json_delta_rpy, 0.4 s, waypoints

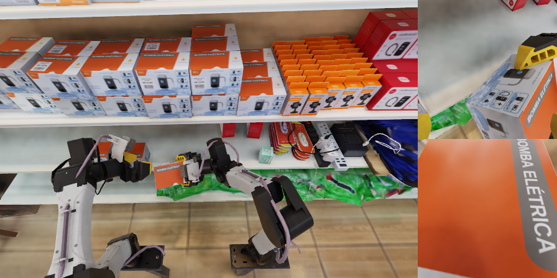R 270 64 74, 4 96 -29, 76 16 63, 70. L 256 185 166, 59 -58 -56, -53 -80 27, 85. Camera -111 -55 748, 62 0 -78, -1 -100 -1

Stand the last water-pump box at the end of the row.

{"right": {"position": {"x": 59.9, "y": 35.2, "z": 26.3}, "rotation": {"roll": -6.6, "pitch": 21.0, "yaw": -9.8}, "grip": 0.53}, "left": {"position": {"x": 10.2, "y": 65.0, "z": 2.7}, "rotation": {"roll": 12.6, "pitch": -5.9, "yaw": 26.0}, "grip": 0.90}}
